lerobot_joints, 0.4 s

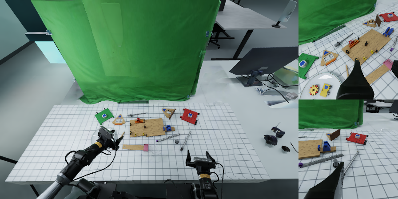R joints -2 2 1 -13 14 8, 177 -312 149, 95 -9 -31, -8 -100 4, 99. L joints -23 49 -31 -15 18 26, 251 163 219, 73 -43 -53, -56 -83 -10, 61. Camera -58 -43 899, 65 2 -76, 2 -100 -1
{"right_j1.pos": -1.9, "right_j2.pos": 2.1, "right_j3.pos": 1.1, "right_j4.pos": -12.8, "right_j5.pos": 14.3, "right_j6.pos": 7.8, "right_grip.pos": 100, "left_j1.pos": -23.0, "left_j2.pos": 49.3, "left_j3.pos": -31.3, "left_j4.pos": -15.1, "left_j5.pos": 18.5, "left_j6.pos": 25.6, "left_grip.pos": 62}

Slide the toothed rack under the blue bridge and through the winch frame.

{"right_j1.pos": -1.9, "right_j2.pos": 2.1, "right_j3.pos": 1.1, "right_j4.pos": -12.8, "right_j5.pos": 14.3, "right_j6.pos": 7.8, "right_grip.pos": 100, "left_j1.pos": -29.4, "left_j2.pos": 67.1, "left_j3.pos": -43.4, "left_j4.pos": -21.5, "left_j5.pos": 19.3, "left_j6.pos": 33.3, "left_grip.pos": 61}
